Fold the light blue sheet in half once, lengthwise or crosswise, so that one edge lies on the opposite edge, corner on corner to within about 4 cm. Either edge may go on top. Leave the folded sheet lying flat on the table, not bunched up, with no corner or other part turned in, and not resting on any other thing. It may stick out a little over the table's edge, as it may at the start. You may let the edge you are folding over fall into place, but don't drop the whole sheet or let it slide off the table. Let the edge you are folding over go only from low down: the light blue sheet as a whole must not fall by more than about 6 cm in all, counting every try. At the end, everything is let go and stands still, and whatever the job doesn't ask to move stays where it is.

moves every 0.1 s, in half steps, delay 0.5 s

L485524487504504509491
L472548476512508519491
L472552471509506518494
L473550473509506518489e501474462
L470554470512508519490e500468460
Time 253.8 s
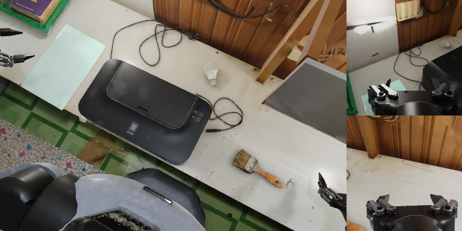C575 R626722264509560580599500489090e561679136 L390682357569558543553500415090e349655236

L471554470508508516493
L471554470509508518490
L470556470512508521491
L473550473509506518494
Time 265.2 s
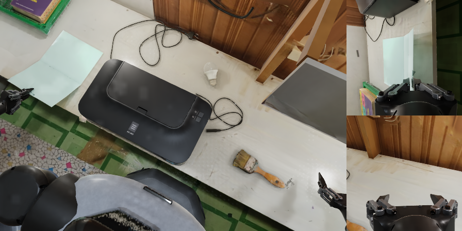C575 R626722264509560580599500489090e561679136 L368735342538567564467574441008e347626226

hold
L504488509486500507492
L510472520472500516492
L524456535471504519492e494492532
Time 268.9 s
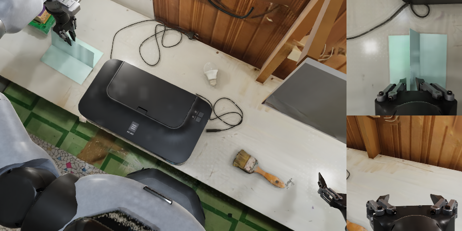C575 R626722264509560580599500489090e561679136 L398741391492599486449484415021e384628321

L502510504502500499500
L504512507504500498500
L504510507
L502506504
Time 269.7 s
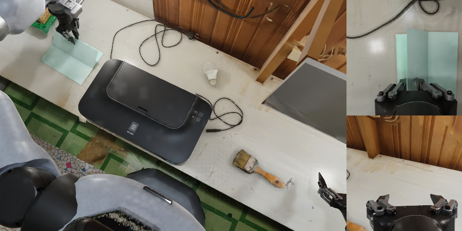C575 R626722264509560580599500489090e561679136 L399745394494599491449489415021e385629322

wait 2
L504480509510498493522
L509460518521498488522
L503432505524500486539
L503414487523502484528
L497408472521502485533
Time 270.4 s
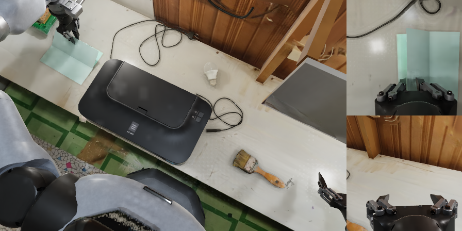C575 R626722264509560580599500489090e561679136 L400745394494599491449489415021e383628321

L491410460520502486520
L488414450518502487517
L482418446516502487508
L496450469512502492505
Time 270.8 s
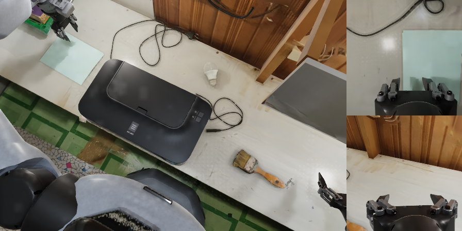C575 R626722264509560580599500489090e561679136 L398733396503600507450507414063e371626310

L505482493505500497500
L506496499
hold
hold
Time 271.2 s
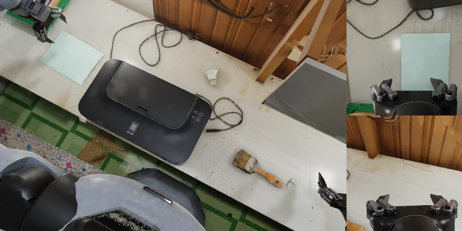C575 R626722264509560580599500489090e561679136 L393716386511598519451522416087e356630291

hold
hold
hold
hold
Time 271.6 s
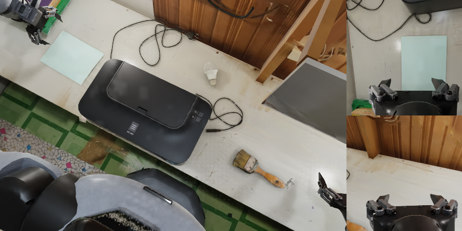C575 R626722264509560580599500489090e561679136 L394714385513597521451524416089e352633285

hold
hold
hold
hold
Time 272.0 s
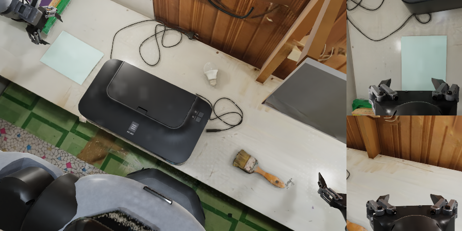C575 R626722264509560580599500489090e561679136 L394714385512597521451524416089e352633285

hold
hold
hold
hold
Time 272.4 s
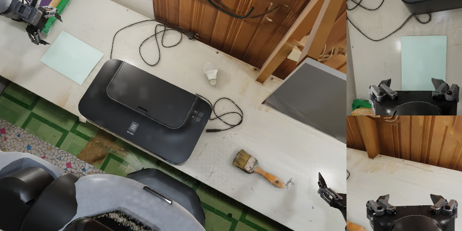C575 R626722264509560580599500489090e561679136 L394714385512597521451524416089e352633285

hold
hold
hold
hold
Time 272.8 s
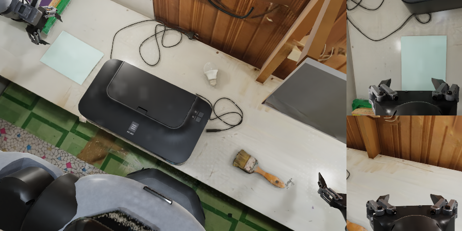C575 R626722264509560580599500489090e561679136 L394714385512597521451524416089e352633285

done
